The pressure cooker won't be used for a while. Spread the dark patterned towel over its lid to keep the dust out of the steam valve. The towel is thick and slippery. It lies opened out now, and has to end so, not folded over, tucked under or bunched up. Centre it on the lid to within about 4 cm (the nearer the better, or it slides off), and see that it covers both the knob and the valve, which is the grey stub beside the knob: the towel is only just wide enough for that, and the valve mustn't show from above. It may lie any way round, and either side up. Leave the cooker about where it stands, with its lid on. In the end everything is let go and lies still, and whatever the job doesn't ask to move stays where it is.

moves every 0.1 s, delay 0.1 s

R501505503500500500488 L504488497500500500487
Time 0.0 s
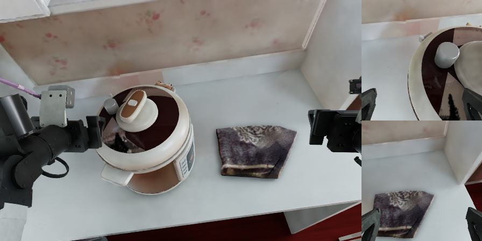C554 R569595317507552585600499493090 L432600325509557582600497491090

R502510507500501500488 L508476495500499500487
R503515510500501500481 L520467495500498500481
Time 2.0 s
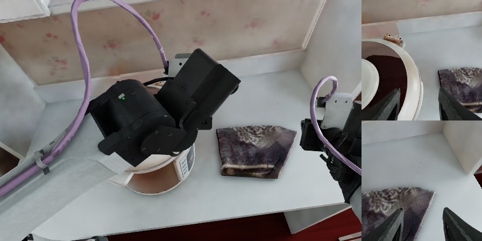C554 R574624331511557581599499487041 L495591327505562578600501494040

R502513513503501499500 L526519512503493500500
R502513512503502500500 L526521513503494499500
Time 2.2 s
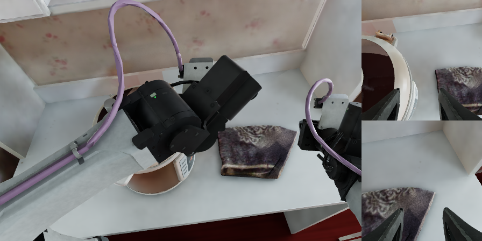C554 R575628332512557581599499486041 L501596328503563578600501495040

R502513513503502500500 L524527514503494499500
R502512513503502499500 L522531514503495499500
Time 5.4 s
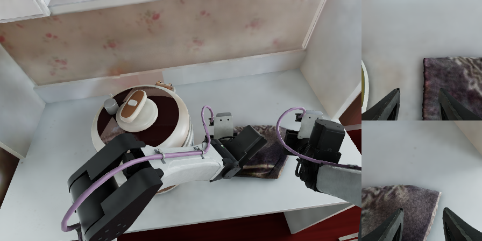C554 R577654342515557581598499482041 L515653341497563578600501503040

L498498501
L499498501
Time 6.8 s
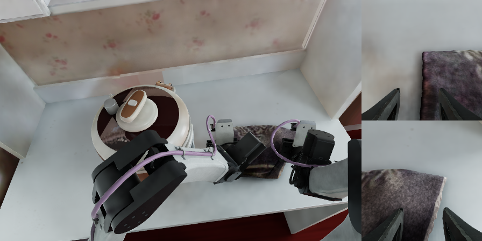C554 R577666342516558580598500481041 L516664343495562578600503505040

R504509499 L505511497
R504512497 L505509497
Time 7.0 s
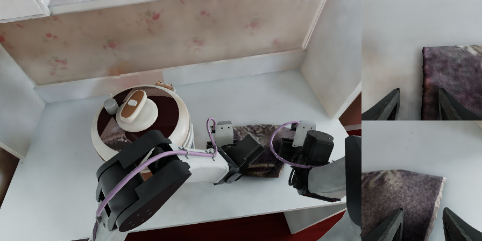C554 R578666343516556581598500481041 L516666343494562578600503505040

R503515495 L505510497
R502518493496501500500 L504512497
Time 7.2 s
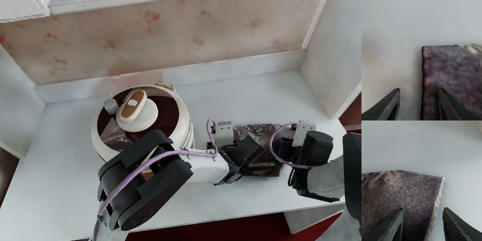C554 R578666344517554583598500480041 L517666343495562579600503505040

R502517492495501501500 L503510496
R502517491494501501500 L503509495
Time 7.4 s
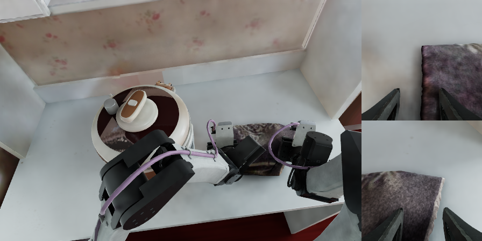C554 R578666345517552584598500480041 L517667344495561579600502505040

R501517490493501501500 L502509494
R501517489493501501500 L502509494
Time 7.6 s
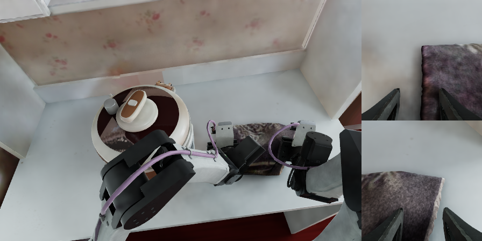C554 R578666345517551584598500480041 L517667344495560580600502505040

R501517489492501501500 L502509494
R501517489492501501500 L502509494498502500500
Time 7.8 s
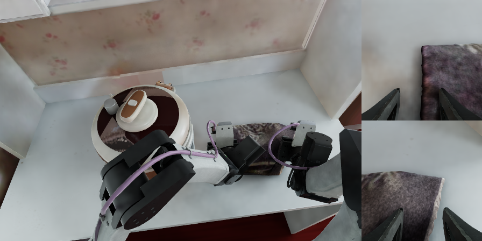C554 R578666345517551584598500480041 L517667344495560580600501505040

R500517489492501501500 L502508494
R500516489492501501500 L502508494498502501500
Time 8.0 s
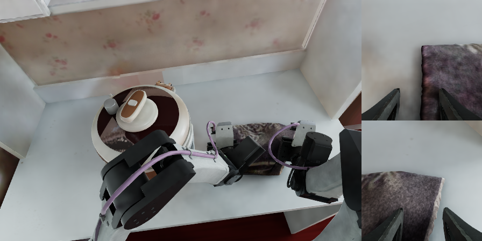C554 R578667345517551584598500480041 L517667344495560580600501505040

R500516490493501501500 L502508494497502501500
R500515491493500501500 L502507494497502501500
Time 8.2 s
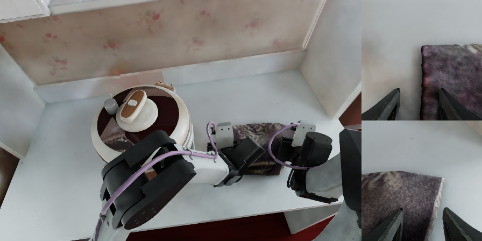C554 R578667345517551584598500480041 L517667344495559580600501506040

R500514491494500501500 L501507495497502501500
R500513491494500501500 L501507495497502501500
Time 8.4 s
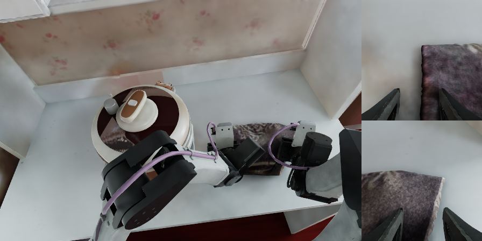C554 R578667345517552584598500480041 L517667344495559580600501505040

R500513491494500501500 L501506495497502501500
R500513491494500501500 L500505496497501501500
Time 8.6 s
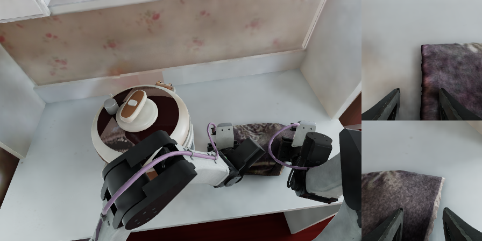C554 R578667344517552584598500480041 L517667343495559580600501505040

R500513491494500501500 L500505497497501501500
R499513491494500501500 L500504497
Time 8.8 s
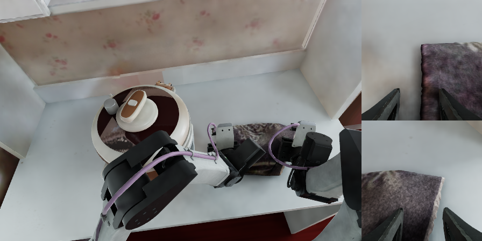C554 R578667344517552584598500480041 L517668343495560580600501505040

R499513492494500501500 L501503498
R499513492494500501500 L500502498
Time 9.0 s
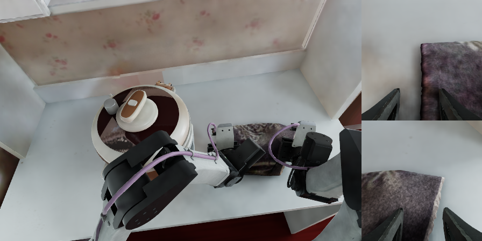C554 R578667344517552584598500480041 L517668343495560580600501505040

R499513492494500501500 L500502499
R499512492494500501460 L500502499499501500460
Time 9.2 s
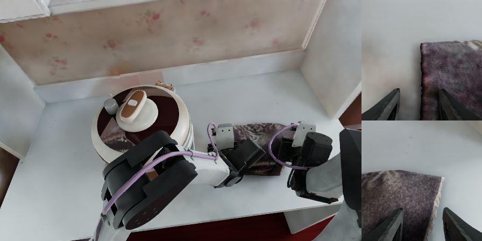C554 R578667344517552584598500480041 L517668343495560580600501505040

R499513492494500501460 L500502499499501500460
R499513491494500501482 L496502500499499502483
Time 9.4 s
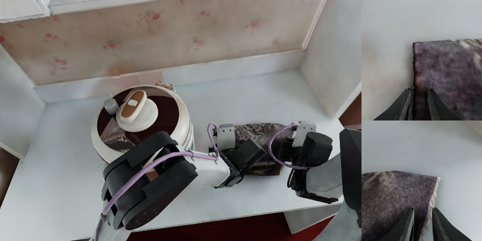C554 R580669343520554582597499477012 L519668342497561579600501503009

R494508495496498501489 L495500502500499501492
R495506496497498501489 L495500503501499501492
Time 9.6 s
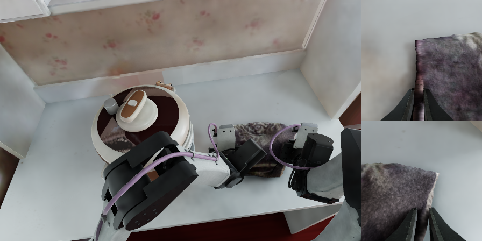C554 R580669343520554582597499477012 L519669342497562579600501503009

R495506496497498501489 L495500503501499501492
R495505496497498501490 L496499502
